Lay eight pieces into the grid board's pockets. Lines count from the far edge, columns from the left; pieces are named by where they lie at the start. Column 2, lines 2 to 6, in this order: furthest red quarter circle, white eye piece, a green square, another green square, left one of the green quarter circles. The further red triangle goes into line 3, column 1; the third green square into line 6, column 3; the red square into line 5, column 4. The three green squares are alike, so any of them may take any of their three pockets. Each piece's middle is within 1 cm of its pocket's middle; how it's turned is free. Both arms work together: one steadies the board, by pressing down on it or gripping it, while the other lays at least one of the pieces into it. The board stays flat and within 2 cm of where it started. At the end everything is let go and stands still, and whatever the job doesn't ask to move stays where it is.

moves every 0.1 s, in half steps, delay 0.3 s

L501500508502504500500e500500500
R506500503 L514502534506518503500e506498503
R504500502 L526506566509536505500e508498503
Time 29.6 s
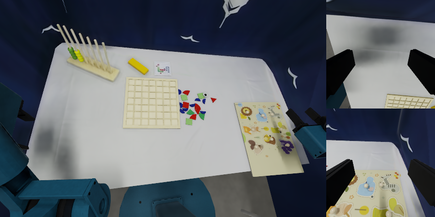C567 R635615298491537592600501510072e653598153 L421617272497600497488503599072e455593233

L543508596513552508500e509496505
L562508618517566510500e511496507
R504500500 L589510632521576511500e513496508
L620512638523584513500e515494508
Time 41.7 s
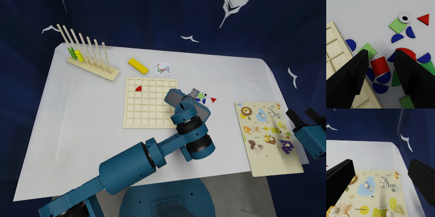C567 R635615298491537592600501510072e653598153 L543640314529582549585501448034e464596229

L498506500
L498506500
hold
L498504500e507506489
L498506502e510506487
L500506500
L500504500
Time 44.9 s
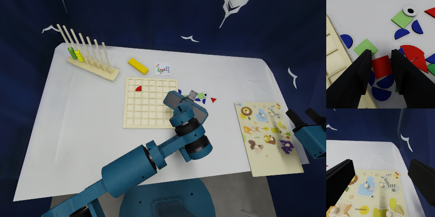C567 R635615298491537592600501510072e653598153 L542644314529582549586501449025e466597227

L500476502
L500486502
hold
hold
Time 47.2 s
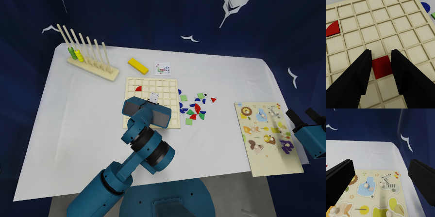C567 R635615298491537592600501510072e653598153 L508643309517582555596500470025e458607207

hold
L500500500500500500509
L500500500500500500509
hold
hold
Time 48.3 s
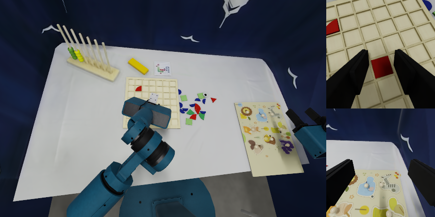C567 R635615298491537592600501510072e653598153 L507643309517582555596500471034e457607208

L498470504
L500476502
L502488502
Le491498509
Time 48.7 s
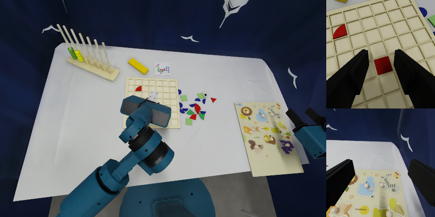C567 R635615298491537592600501510072e653598153 L507638309516582555596500471034e454606211

Le489498509
hold
hold
hold
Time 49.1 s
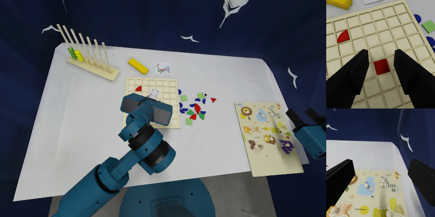C567 R635615298491537592600501510072e653598153 L507636309517582555596500471034e454606213

L512502503500504500500e501498506
L545506512500518502500e505490523
L584510522500536502500e513480542
L611514528500546498500e517470557
L627516530502552498500e520460569
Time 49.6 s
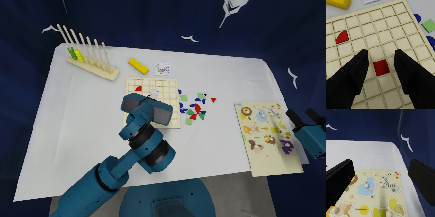C567 R635615298491537592600501510072e653598153 L514638311521582553592501461034e454603218

L634512528502556496500e525450576
L626506527503552494500e529442578
L611498528505546493500e527438574
L593492530505538491500e526436568
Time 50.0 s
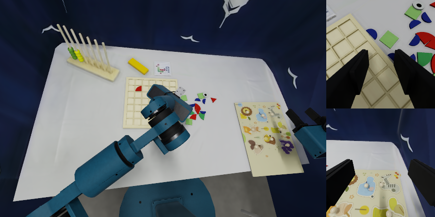C567 R635615298491537592600501510072e653598153 L538641316541581542572500431034e458596229

L575488533505528491500e525438559
L552486535507520493500e522446547
L533486530507512495500e516460534
L520488519504506497500e508476519
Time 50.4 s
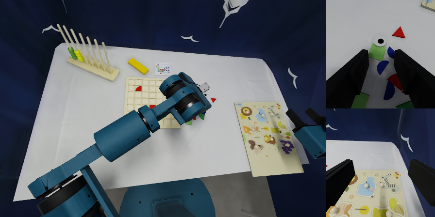C567 R635615298491537592600501510072e653598153 L561640323558576530547499412034e464583244

L505496509e503490508
hold
hold
hold
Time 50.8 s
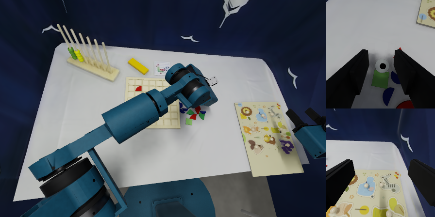C567 R635615298491537592600501510072e653598153 L565638326561574529543501410034e466578249

hold
L500504500
L500508500
L500508498
L502506498
L502506500
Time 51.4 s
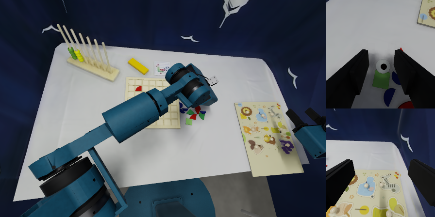C567 R635615298491537592600501510072e653598153 L565638327561574530543501410034e467577249

L500506498
L500504498
L500504500
L500504500
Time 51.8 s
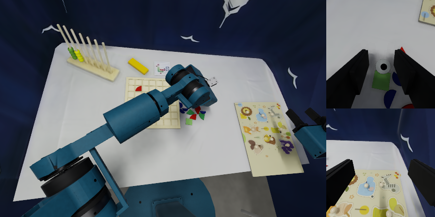C567 R635615298491537592600501510072e653598153 L565640326561574529543501410034e467577249

L502504500
L502504500
L500504500
L500504500
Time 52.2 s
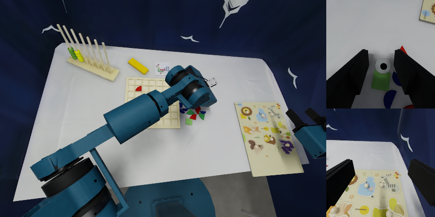C567 R635615298491537592600501510072e653598153 L565640327561574530543501410034e467578249

L502506498
L502506498
L500504498
L500504500
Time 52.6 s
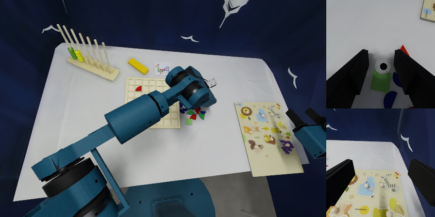C567 R635615298491537592600501510072e653598153 L565642326561574530543501410034e468578249

hold
hold
hold
hold
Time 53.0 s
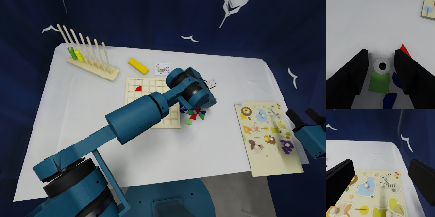C567 R635615298491537592600501510072e653598153 L565643326561574529543501409034e468578249

L500506498
L500512498
L500510500
L500506500
L500506500
L500504500500502500485
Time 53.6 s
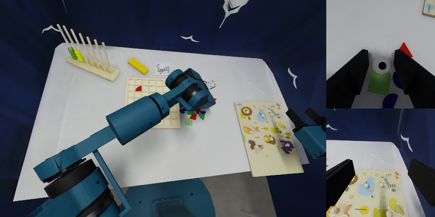C567 R635615298491537592600501510072e653598153 L566644326561574529542501409034e468578248

L500502500500502500485
L500500500500500500494
hold
hold
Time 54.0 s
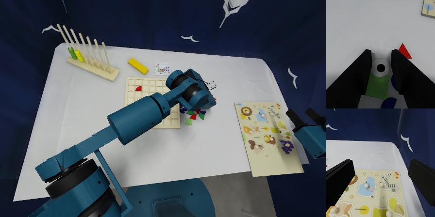C567 R635615298491537592600501510072e653598153 L567644326562573529542501409021e469577248

hold
L500492500
L500484500
L500478502
L500474502
L500476500
